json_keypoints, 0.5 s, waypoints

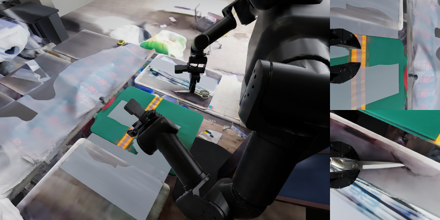R 246 -304 12, 2 1 -100, 34 -94 0, 20. L 438 147 103, 63 -9 -77, -14 -99 0, 31. Camera 146 478 799, 21 -57 -79, -94 -35 1
{"right": {"points": [243.5, -304.8, 132.4, 239.1, -285.3, 12.4, 252.5, -323.1, 12.5]}, "left": {"points": [362.0, 158.3, 194.8, 434.4, 121.5, 102.8, 441.7, 172.3, 102.6]}}

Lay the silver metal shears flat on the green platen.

{"right": {"points": [244.8, -305.1, 159.2, 243.7, -294.6, 39.2, 250.6, -314.0, 39.2]}, "left": {"points": [362.4, 157.4, 198.1, 435.0, 119.6, 106.6, 442.6, 170.7, 106.0]}}
